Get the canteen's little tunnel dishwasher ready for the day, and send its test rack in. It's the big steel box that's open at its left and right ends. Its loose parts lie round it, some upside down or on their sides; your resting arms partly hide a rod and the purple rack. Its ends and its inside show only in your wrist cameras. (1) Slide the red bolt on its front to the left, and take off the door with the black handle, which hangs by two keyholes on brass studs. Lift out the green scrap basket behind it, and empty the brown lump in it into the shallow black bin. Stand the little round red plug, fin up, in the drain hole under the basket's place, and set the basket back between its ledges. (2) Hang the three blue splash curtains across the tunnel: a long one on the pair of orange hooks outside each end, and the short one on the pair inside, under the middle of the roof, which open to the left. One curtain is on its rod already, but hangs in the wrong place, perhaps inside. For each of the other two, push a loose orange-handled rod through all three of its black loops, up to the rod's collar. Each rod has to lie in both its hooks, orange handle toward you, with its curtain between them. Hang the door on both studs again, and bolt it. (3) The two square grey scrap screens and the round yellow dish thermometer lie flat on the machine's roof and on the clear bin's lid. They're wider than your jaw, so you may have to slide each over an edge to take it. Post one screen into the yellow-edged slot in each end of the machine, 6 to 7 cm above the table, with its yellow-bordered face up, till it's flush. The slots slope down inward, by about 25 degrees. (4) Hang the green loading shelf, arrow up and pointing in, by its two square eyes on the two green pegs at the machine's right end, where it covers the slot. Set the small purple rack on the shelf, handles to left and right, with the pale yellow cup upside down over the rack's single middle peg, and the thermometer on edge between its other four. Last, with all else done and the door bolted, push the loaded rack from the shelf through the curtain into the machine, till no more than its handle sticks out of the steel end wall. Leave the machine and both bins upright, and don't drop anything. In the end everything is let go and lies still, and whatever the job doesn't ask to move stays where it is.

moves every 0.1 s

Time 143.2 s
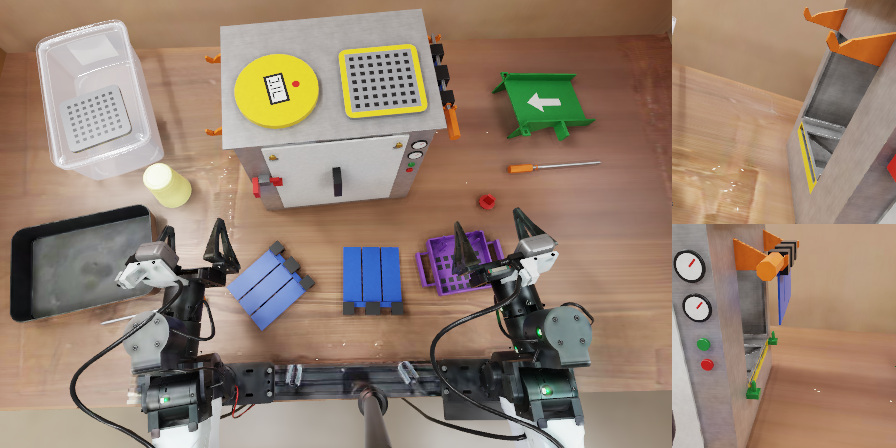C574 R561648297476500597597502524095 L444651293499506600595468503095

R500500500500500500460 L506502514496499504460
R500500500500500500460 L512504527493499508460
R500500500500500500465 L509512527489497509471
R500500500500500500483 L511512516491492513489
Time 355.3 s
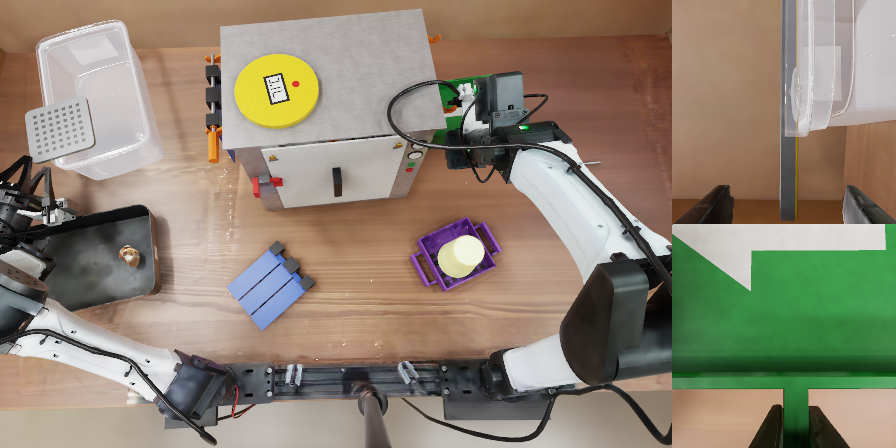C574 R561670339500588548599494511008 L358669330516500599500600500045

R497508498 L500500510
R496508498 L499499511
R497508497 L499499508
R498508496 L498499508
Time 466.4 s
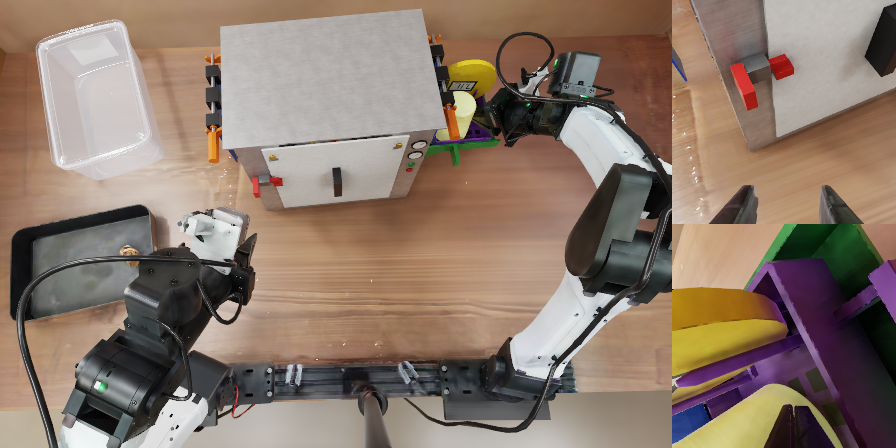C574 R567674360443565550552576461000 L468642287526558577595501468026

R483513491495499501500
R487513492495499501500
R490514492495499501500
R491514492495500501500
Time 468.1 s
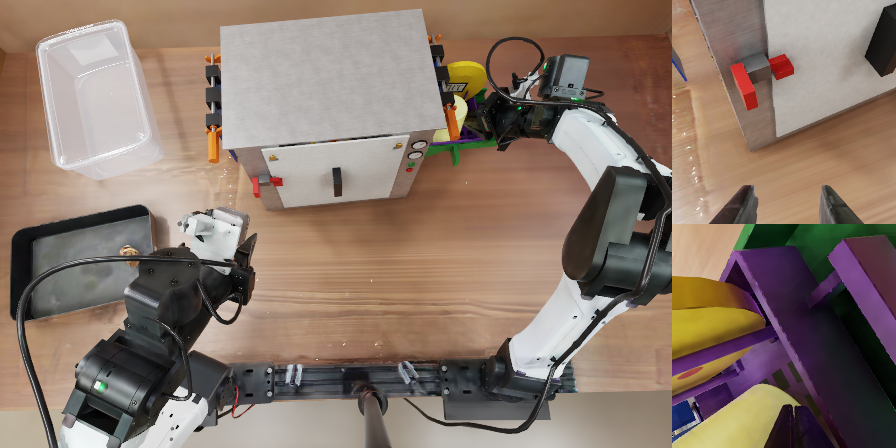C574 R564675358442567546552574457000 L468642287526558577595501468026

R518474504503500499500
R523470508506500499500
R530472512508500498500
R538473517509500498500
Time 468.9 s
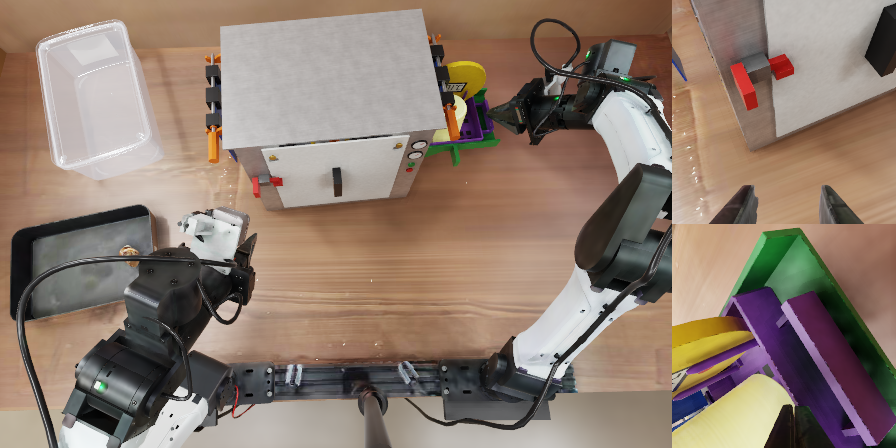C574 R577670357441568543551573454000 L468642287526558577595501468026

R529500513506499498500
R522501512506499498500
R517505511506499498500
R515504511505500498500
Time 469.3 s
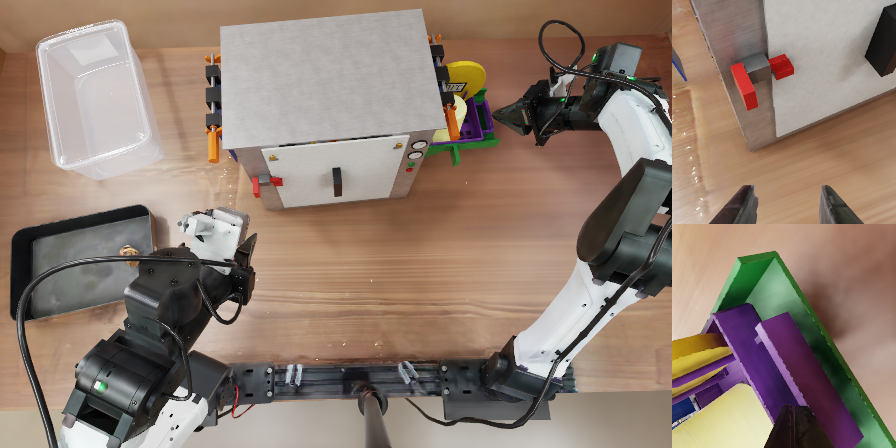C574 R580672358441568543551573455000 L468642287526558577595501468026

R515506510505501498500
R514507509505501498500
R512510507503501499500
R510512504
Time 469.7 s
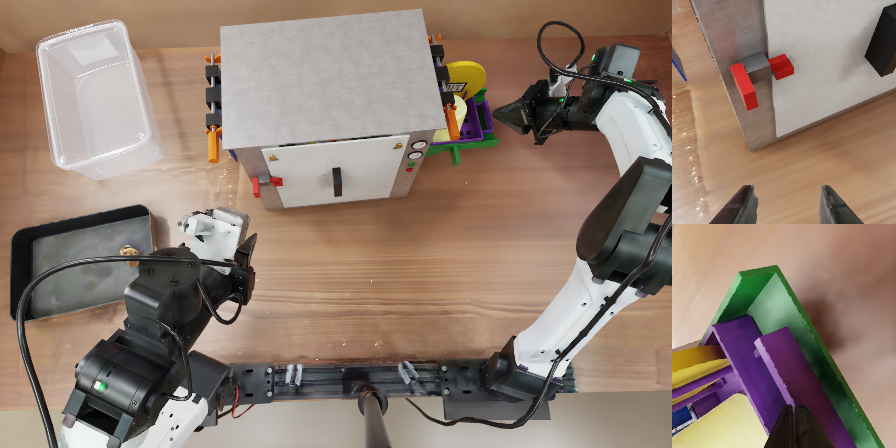C574 R580672359441567545552574458000 L468642287526558577595501468026

R508512505
R508513505
R509512504
R509510504
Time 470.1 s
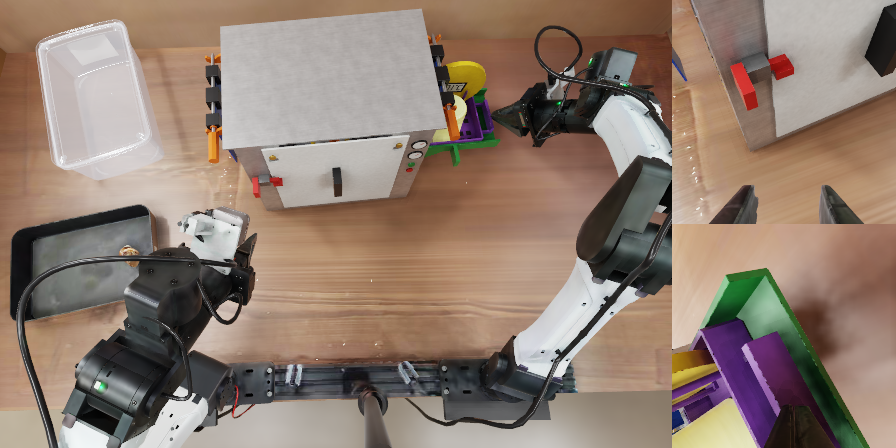C574 R580674359441567546552574458000 L468642287526558577595501468026

R509509504
R509508504
R509508504
R509508504
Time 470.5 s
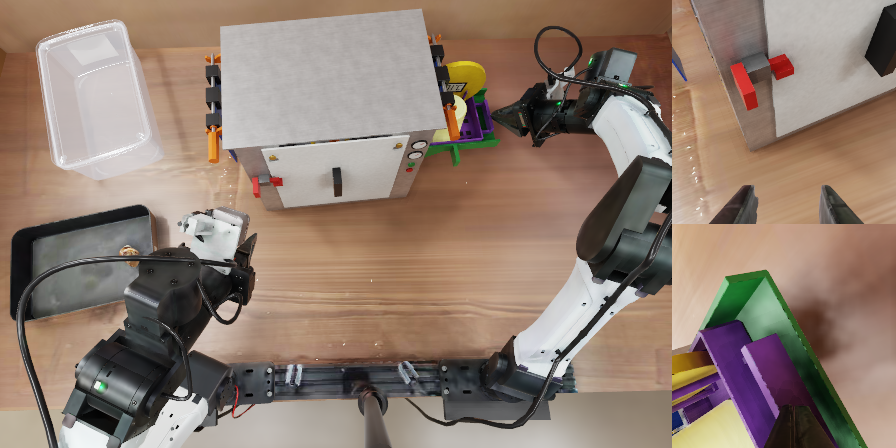C574 R580674360442567546552574458000 L468642287526558577595501468026

R509508504
R508507503
R506504503
R505498503
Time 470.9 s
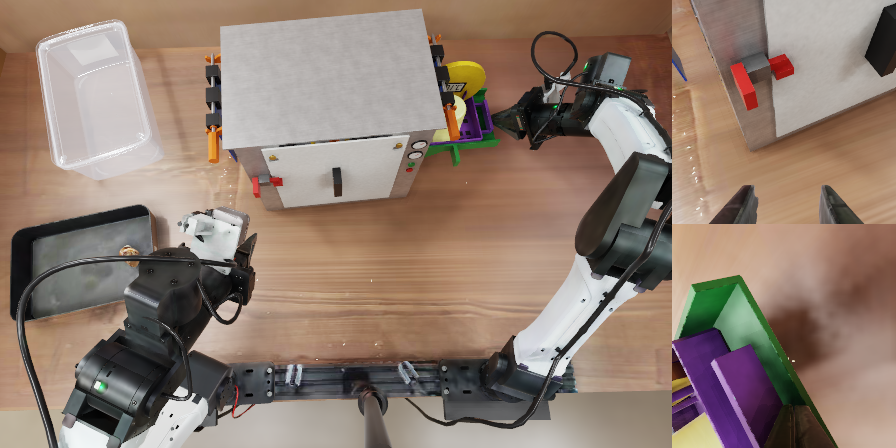C574 R580678359441567545552574457000 L468642287526558577595501468026

R505495503
R504494503
R503495503
R501495503
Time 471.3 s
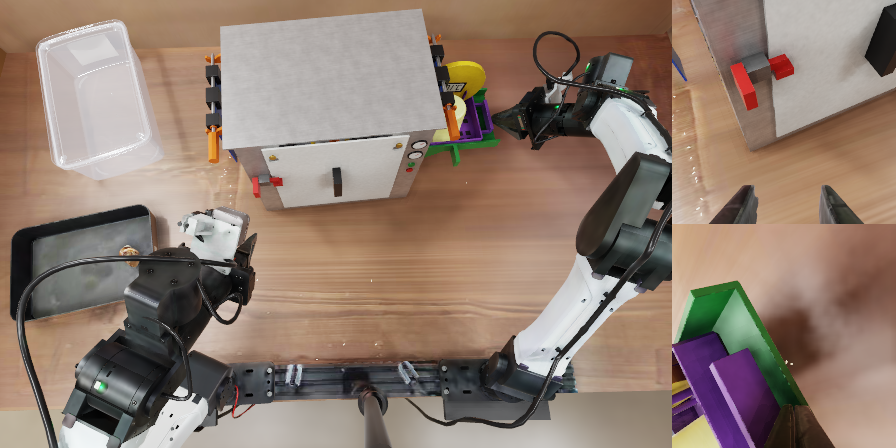C574 R581678360442567545552574457000 L468642287526558577595501468026

R501495503
R501495502
R501496502
R500497501
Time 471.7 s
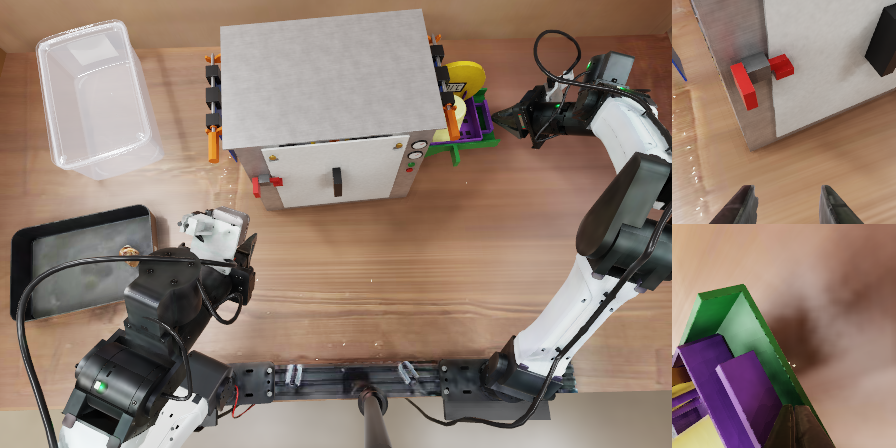C574 R581677360442567546552574457000 L468642287526558577595501468026

R500497501
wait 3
R498499500
R496499500
R494499499
R492499498
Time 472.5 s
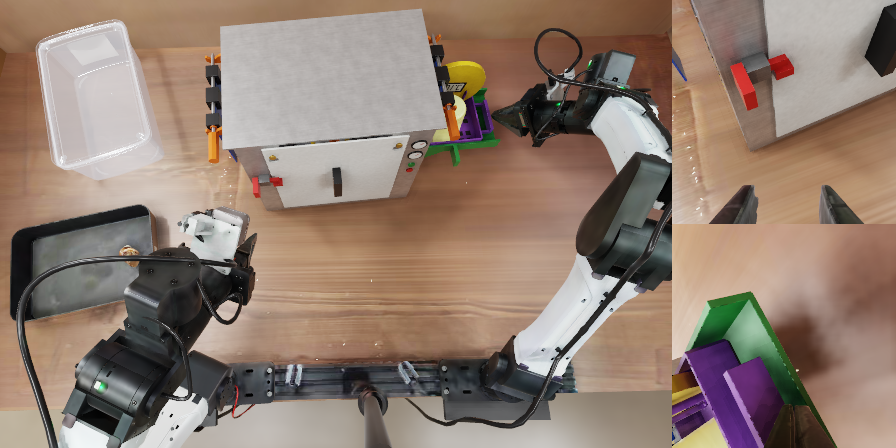C574 R582676361442567547552575458000 L468642287526558577595501468026

R491500496
R490500495
R488501494
R485501493
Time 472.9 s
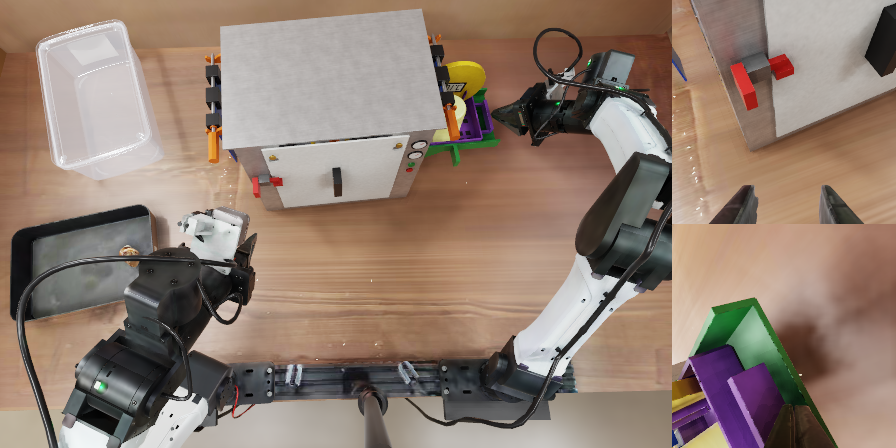C574 R581677362442566548551575458000 L468642287526558577595501468026

R485500493
R485499492
R486497492
R484497492
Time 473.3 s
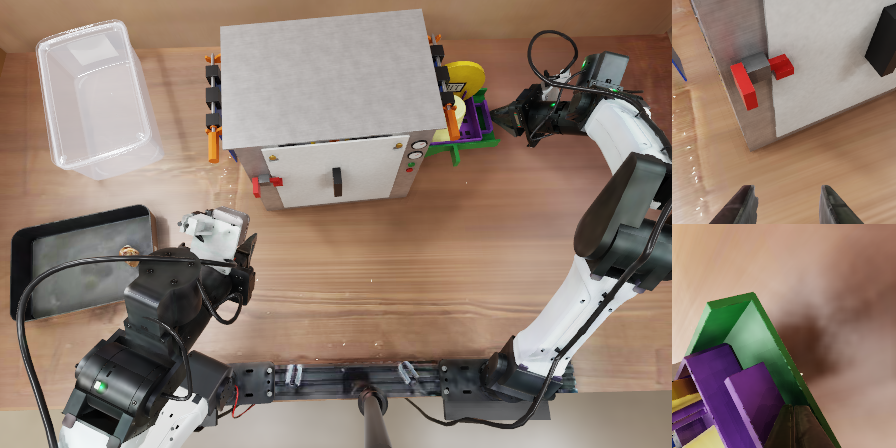C574 R580677362443566548551575458000 L468642287526558577595501468026

R481497492
R479497492
R478498491
R479498491
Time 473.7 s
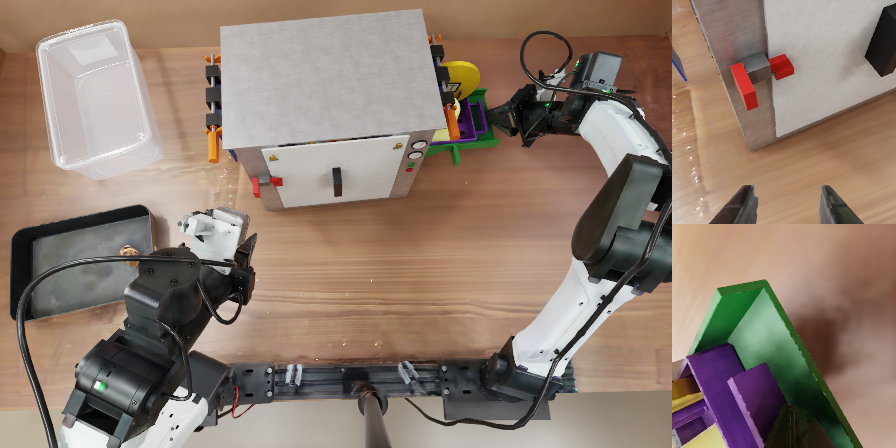C574 R577677362443566548551575458000 L468642287526558577595501468026

R480498491
R480498491
R480499491
R479499491
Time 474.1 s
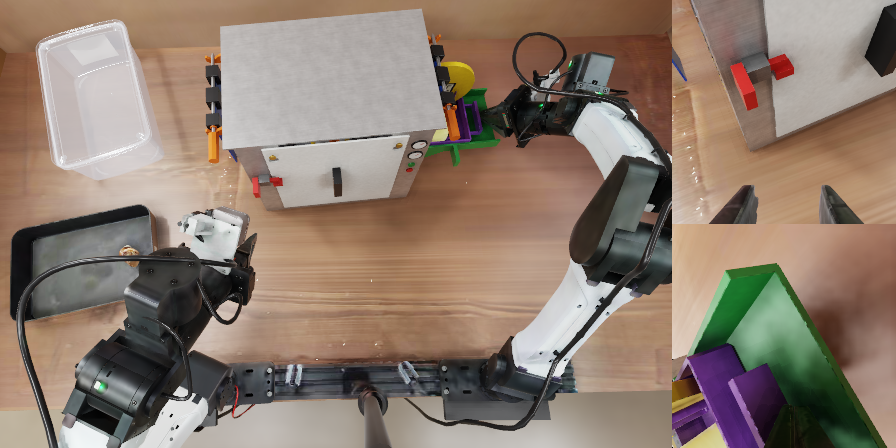C574 R574677361443566548551575458000 L468642287526558577595501468026

R479499491
R479499491
R479499490
R479499490
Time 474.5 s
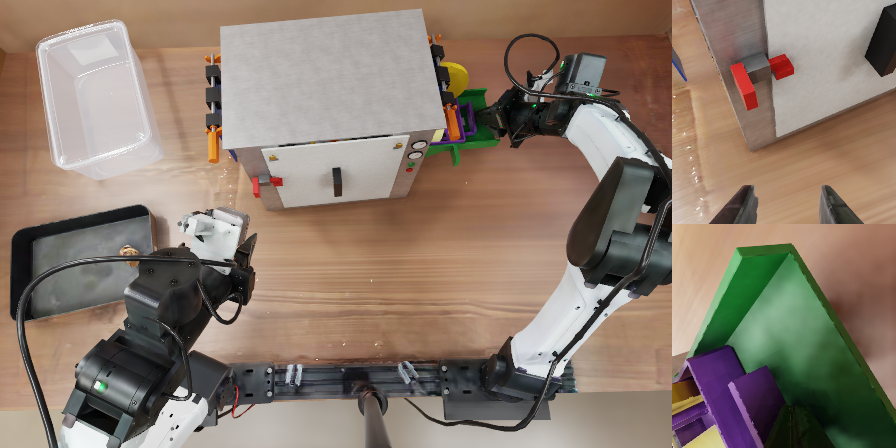C574 R571677361443567548551575458000 L468642287526558577595501468026

R482499491
R485499491
R487499491
R488499491
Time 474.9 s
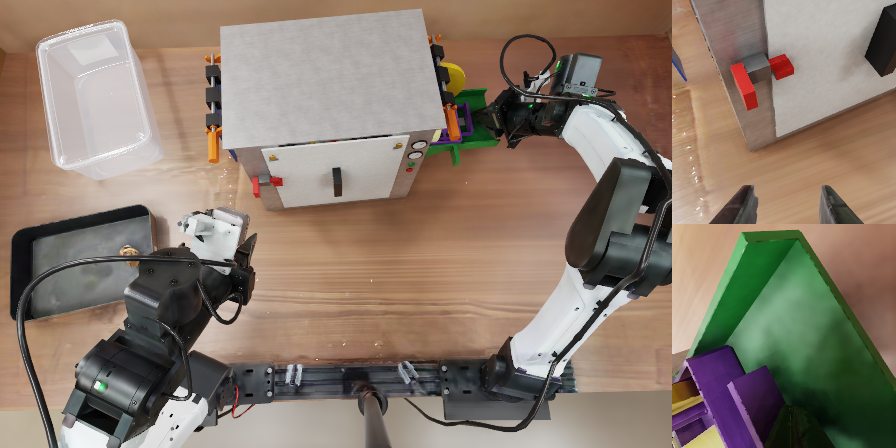C574 R570677361443567548551575457000 L468642287526558577595501468026

R488498491
R488498491
R489498493
R493499496
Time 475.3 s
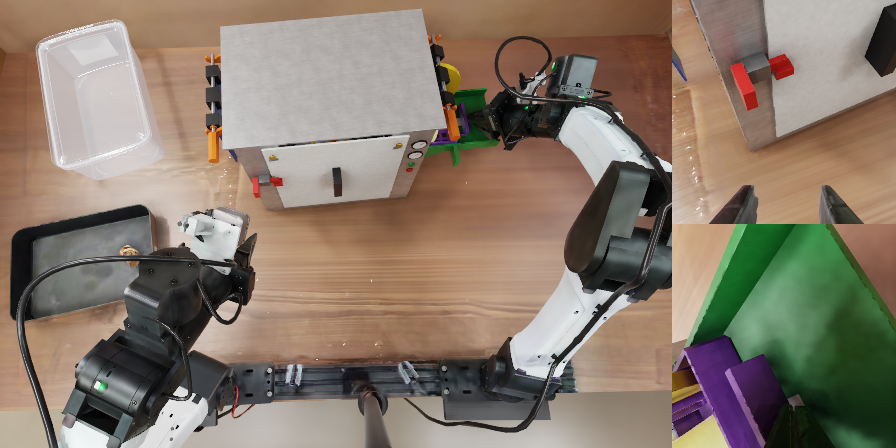C574 R568677359443567547552574458000 L468642287526558577595501468026

R497500498
hold
hold
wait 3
R496501498
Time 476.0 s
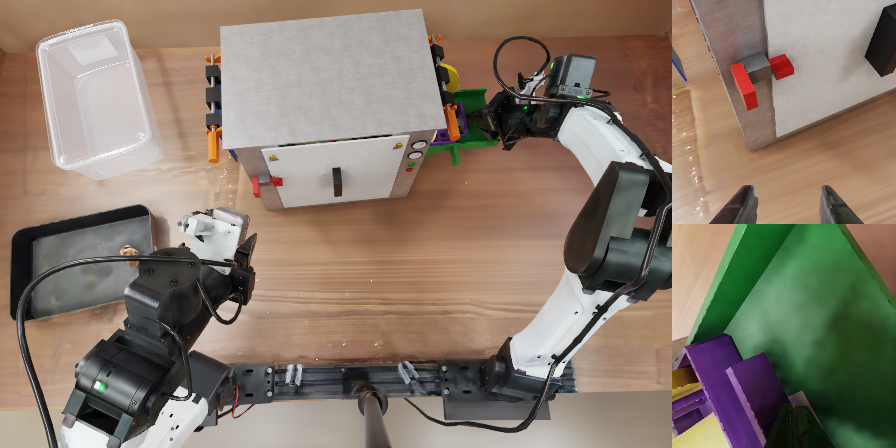C574 R567677359443567547552574458000 L468642287526558577595501468026

R494501498
R492501499
R490499501
R490499502
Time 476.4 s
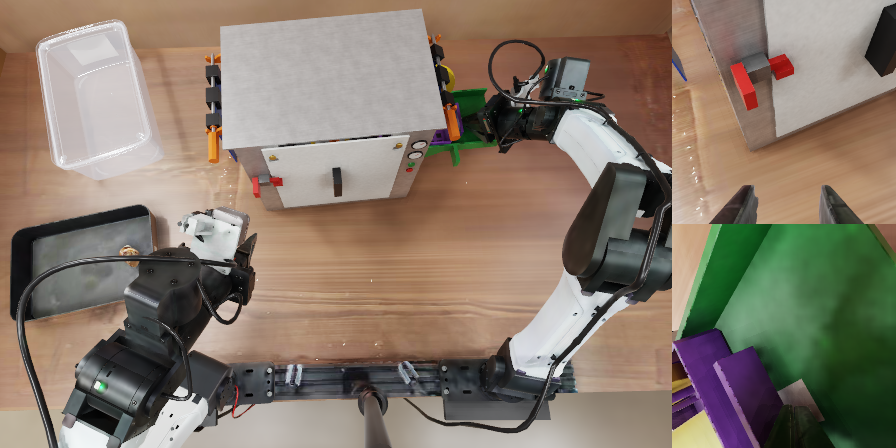C574 R565677358442567546552574457000 L468642287526558577595501468026

R490498502
R493498502
R493498502
R493498502
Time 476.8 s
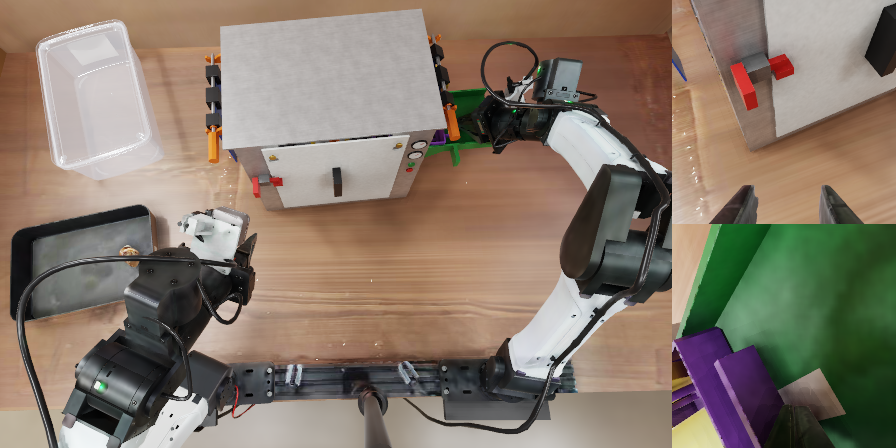C574 R562677357442567546551574457000 L468642287526558577595501468026

R493499502
R492499502
R493499503
R493499503
